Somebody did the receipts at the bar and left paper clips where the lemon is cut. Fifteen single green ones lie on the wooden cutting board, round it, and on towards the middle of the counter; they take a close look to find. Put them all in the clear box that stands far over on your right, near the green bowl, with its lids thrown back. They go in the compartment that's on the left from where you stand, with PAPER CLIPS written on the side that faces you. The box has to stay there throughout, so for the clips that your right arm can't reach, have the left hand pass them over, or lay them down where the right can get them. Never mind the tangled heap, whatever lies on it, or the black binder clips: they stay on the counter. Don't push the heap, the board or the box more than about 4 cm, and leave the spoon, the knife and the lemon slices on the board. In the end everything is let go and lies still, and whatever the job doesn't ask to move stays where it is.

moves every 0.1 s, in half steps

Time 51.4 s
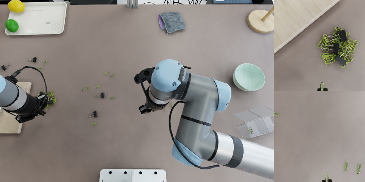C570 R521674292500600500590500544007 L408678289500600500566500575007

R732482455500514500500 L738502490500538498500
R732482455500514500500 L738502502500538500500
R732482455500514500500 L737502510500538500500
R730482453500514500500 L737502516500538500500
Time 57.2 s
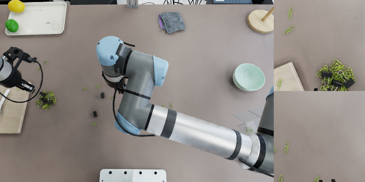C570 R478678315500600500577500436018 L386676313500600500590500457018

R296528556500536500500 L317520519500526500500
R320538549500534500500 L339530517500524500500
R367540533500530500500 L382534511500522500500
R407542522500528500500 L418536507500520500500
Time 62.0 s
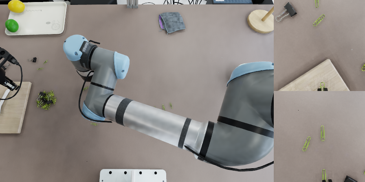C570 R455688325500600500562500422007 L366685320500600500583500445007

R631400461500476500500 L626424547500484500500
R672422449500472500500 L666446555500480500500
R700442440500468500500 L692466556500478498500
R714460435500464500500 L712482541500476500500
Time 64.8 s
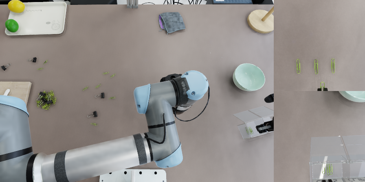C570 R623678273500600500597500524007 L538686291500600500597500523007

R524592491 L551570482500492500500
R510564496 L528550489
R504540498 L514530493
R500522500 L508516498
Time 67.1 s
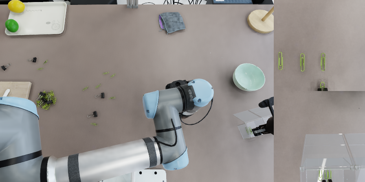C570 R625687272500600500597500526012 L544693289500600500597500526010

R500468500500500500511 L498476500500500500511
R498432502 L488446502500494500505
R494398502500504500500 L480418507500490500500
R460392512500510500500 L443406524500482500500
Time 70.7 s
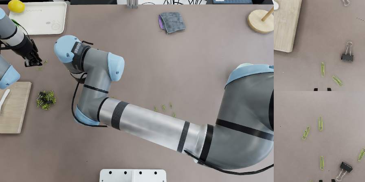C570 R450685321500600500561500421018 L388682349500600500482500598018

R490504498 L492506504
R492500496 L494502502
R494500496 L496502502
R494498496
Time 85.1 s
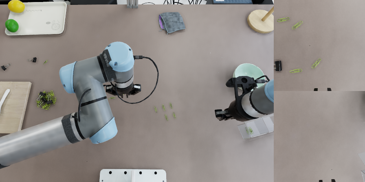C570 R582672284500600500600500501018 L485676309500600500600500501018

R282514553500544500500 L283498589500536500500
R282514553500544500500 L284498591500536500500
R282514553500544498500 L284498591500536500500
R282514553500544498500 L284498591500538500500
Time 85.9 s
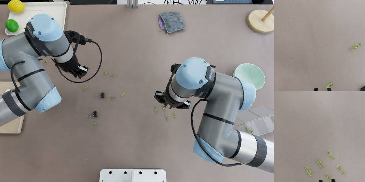C570 R530675297500600500594500465018 L434676331501600500595499470018

R282516553500544500500 L283500589500534500500
R282516553500542500500 L283500589500532500500
R286518553500540500500 L285504589500532500500
R290522551500538500500 L287508587500530500500
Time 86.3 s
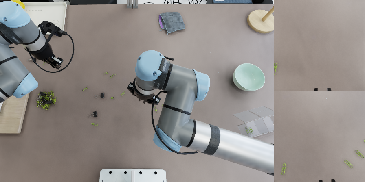C570 R507677303500600500587500450018 L412676341501600500591500458018

R314532546500534500500 L309520578500528502500
R337540539500532500500 L331530567500526502500
R381542527500528500500 L376536549500524500500
R419542519500526500500 L413540534498522500500
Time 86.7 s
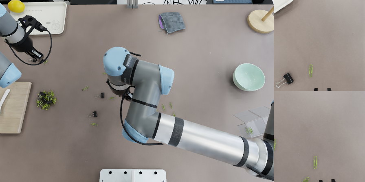C570 R484682309500600500578500437018 L389679351500600500585500447018

R452532510500520500500 L447532518498516500500
R474522505500514500500 L468522509498510500500
R486512503500508500500 L484512505
R492506500 L492506502
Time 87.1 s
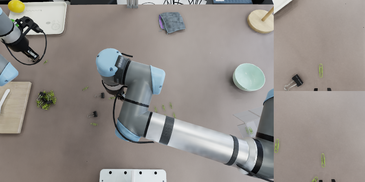C570 R480685310500600500574500432018 L384682353500600500582500443018

R496504500 L496504500
hold
hold
hold
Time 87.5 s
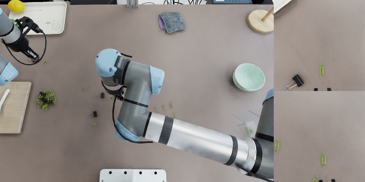C570 R479685310500600500573500432018 L383682353500600500582499442018

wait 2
R508512510 L504518506
R517526519500496500500 L509534514
R525540529 L515554521
R532550539 L521568527
R531550535 L519566523
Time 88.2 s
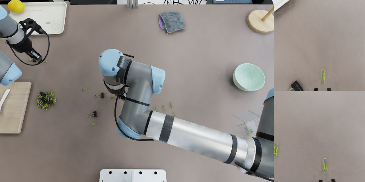C570 R481689312500600500574500433018 L384687355500600500582499442018

R525546527 L515560517
R519536519 L510546510
R514526511 L508534506
R510518508 L506524502
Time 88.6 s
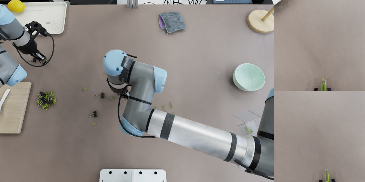C570 R483694315500600500574500433018 L385693357500600499582499442018

R508512506 L504516500
R506508506 L504510500
R506506504 L504506500
R506504504 L504504500
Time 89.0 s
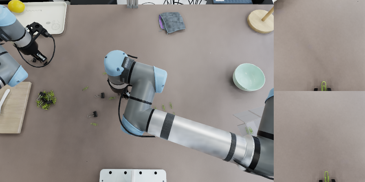C570 R483695315500600500574500433018 L386695357500600499582499442018

R504502504 L504502500
R504502504
R504502504
R504500502
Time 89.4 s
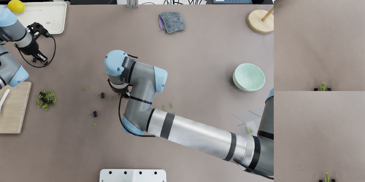C570 R483695315500600500574500433018 L386695357500600500582499442018

hold
hold
hold
hold
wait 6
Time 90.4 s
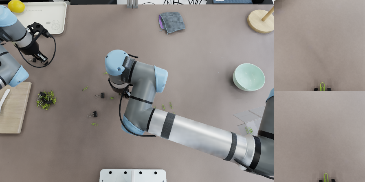C570 R484695315500600500574500433018 L386695357500600500582499442018

R498502500500498500489 L498500500500500500489
R498502500500498500489 L498500500500500500489
R498502500500498500489 L498500500500500500489
R498500500
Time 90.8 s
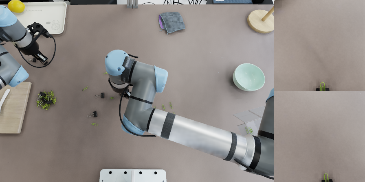C570 R484695315500600500575500433008 L386695357500600499582499442009

R500486500 L500482500500500500495
R500470500 L500464500
R512436496500496500500 L516428493500494500500
R524406493500492500500 L533396487500490500500
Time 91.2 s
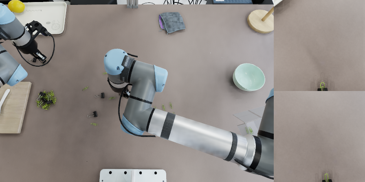C570 R483692315500600500575500434007 L386691357500600499582499443007

R569396483500486500500 L581394469500486500500
R611396469500480500500 L624400451500482500500
R650416458500474500500 L663428433500478500500
R678434449500472500500 L693456420500476500500
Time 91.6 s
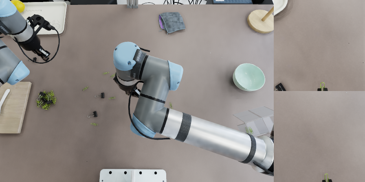C570 R491681312500600500579500439007 L396680353500600499585499448007

R696454444500468500500 L711476415500474500500
R704466442500466500500 L719490413500472500500
R710474439500462500500 L723498411500470500500
R712478437500460500500 L724502409500468500500
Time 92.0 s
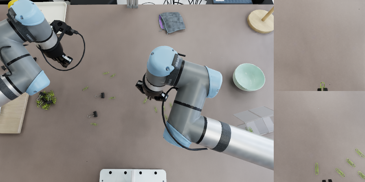C570 R518676305500600500588500452007 L424677342500600500591500459007

R712480437500458500500 L726504409500466500500
R712480437500458500500 L726504409500466500500
R710480437500456500500 L726504409500464500500
R710480437500456500500 L726504409500464500500
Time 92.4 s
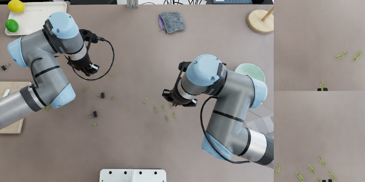C570 R543674297500600500595500469007 L451678332500600500596500472007

R710480437500456500500 L726504409500462500500
R708480438500456500500 L724506409500462500500
R708480438500456500500 L726506407500462500500
R708480438500456500500 L726506407500464500500
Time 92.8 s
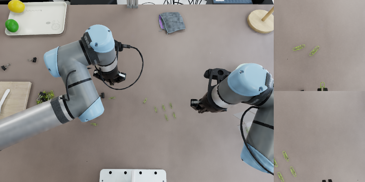C570 R565673291500600500599500485007 L474678322500600500599500486007

R708480436500456500500 L726506407500464500500
R708478436500458500500 L724504407500464500500
R710478435500460500500 L724504407500466500500
R710478435500462500500 L724504407500466500500
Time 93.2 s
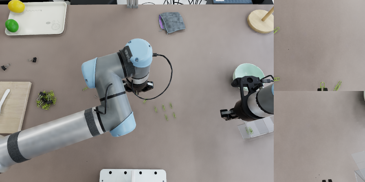C570 R593671282500600500600500505007 L504679311500600500600500503007

R704488438500464500500 L724506407500468500500
R698498438500468500500 L726506407500470500500
R664532449500470500500 L722518409500472500500
R632562459500474500500 L719532411500474500500
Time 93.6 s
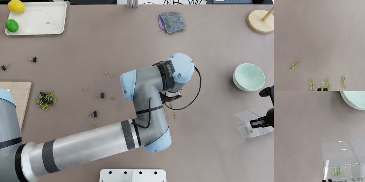C570 R616671275500600500598500520007 L531681300500600500599500516007

R591588472500482500500 L681556425500476500500
R555606482500488500500 L644578438500478500500
R532594489500494500500 L594578458500484500500
R518578493 L557574472500490500500
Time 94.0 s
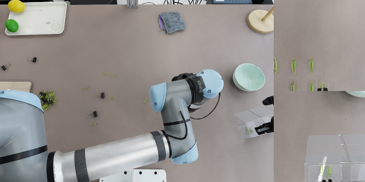C570 R624681273500600500597500526007 L548687293500600500597500524007

R508552498 L531552483
R504532498 L518532489
R502516500 L510516494
R500508500 L508508494
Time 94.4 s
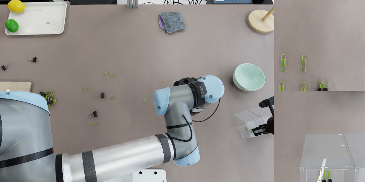C570 R625687273500600500596500526007 L551694292500600500597500526007

L506502496
L504500496
hold
hold
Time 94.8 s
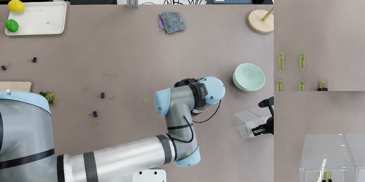C570 R625688273500600500597500526007 L552694291500600500597500526007

hold
L498496502
hold
hold
L496502502
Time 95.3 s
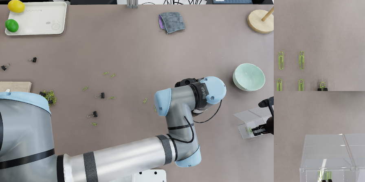C570 R625688273500600500597500526007 L553694291500600500597500526007

L496504502
L496504502
hold
hold
hold
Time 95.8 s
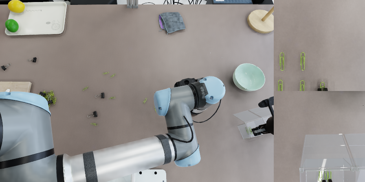C570 R625688273500600500597500526007 L552694291500600500597500526007

hold
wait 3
R502498500500500500511 L502496500500500500511
R502496500500500500511 L502494500500500500511
R502480500500500500511 L502480500500500500511
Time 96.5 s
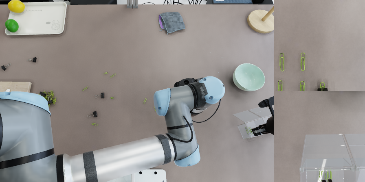C570 R625688273500600500597500526007 L552694291500600500597500526007

R500464500500500500511 L502466500500500500511
R496428500 L488430502500508500505
R492396502500504500500 L470402507500514500500
R450394512500510500500 L423398517500524500500
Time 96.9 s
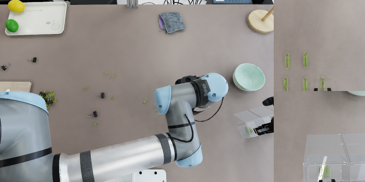C570 R624682273500600500597500526018 L551689291500600500597500525018

R411400522500516500500 L379402529500532500500
R359434532500522500500 L335428539500542500500
R318462541500526500500 L308450544500548500500
R292486549500530500500 L290470547500554500500
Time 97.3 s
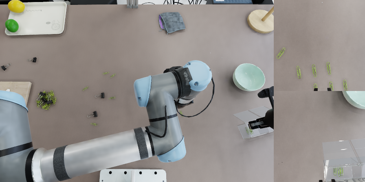C570 R610671276500600500598500518018 L534678296500600500600500508018

R276502551500534500500 L282482549500556500500
R268510551500536500500 L278488551500560500500
R264516552500538500500 L276492551500562500500
R264520552500540500500 L276494551500566500500
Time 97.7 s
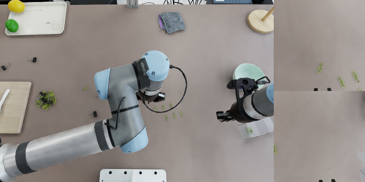C570 R583672283500600500600500503018 L507677302500600500599500484018

R264520552500542500500 L276496551500566500500
R264520554500542500500 L276496551500568500500
R262520554500542500500 L276496551500568500500
R262520554500542500500 L276494551500566500500
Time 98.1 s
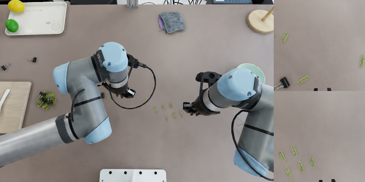C570 R558674288500600500599500488018 L484677308500600500592500460018

R262520554500542500500 L278494551500566500500
R264524552500540500500 L280498551500562500500
R266526552500538500500 L284504549500560500500
R292536545500536500500 L308514544500556498500
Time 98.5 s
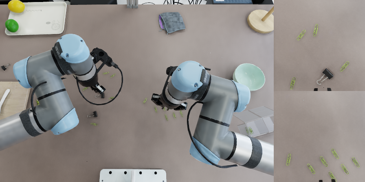C570 R527678296500600500595500469018 L454677315500600500576500435018

R315542540500534500500 L331524539500554498500
R363546528500530500500 L377532527500548498500
R403546520500528500500 L417536519500544500500
R440536510500520500500 L450528512500530500500
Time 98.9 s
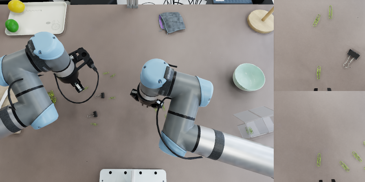C570 R509683300500600500590500457018 L437680319500600500561500421018

R466524505500512500500 L472520507500520500500
R482514503500506500500 L486512503500510500500
R490508500 L494506500
R494504498
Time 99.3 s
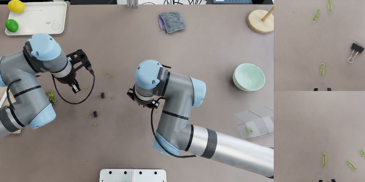C570 R506685301500600500589500454018 L435682319500600500556500417018

R494502498
R496502498
hold
hold
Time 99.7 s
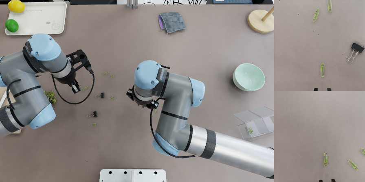C570 R506685300500600500589500454018 L435682319500600500556500417018

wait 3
R508512512500504500500 L508516506
R515526523500506500500 L516534509
R521540535500510500500 L527552515
R528552545500512500500 L533566517
R526550539500510500500 L529564515
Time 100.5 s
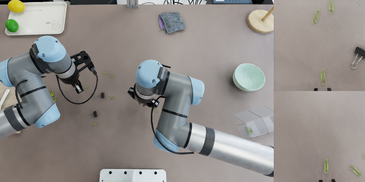C570 R507689303500600500587500451018 L437688321500600500556500417018

R521546531500508500500 L522560511
R515536519 L514546507
R510526512 L510534504
R508518508 L506522502
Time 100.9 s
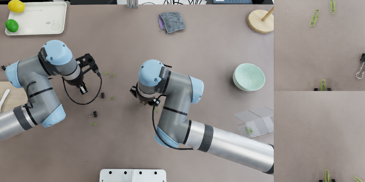C570 R509694306500600500586500449018 L439694322500600500556500417018

R506512506 L504514500
R506508504 L504508500
R504506504 L502504500
R504504504
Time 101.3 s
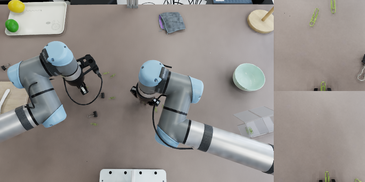C570 R509695306500600500586500449018 L439695322500600500556500417018

R504502502
R504500502
R504500502
hold
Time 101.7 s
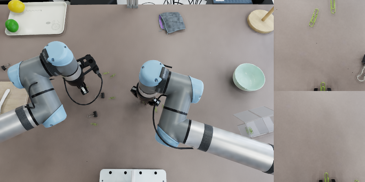C570 R509695306500600500586500449018 L439695322500600500556500417018

hold
hold
hold
hold
R498498500500500500489 L500500500500502500489
